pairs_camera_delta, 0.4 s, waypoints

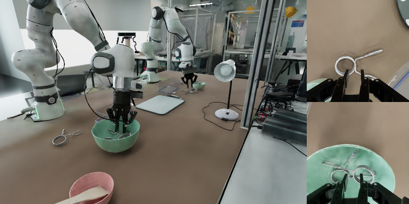R -140 120 766, -6 99 11, 96 9 -28, 31. L 307 -133 1499, 14 92 38, -99 14 2, 29. Camera 465, -1 -93 -36

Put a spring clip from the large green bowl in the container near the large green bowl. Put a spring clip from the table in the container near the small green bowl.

R: position x=-4 y=+19 z=-2 rotation rx=-0.8 ry=-0.7 rz=+0.2 grip=-1 | L: position x=+8 y=+25 z=+5 rotation rx=-0.9 ry=+0.9 rz=+0.3 grip=+1
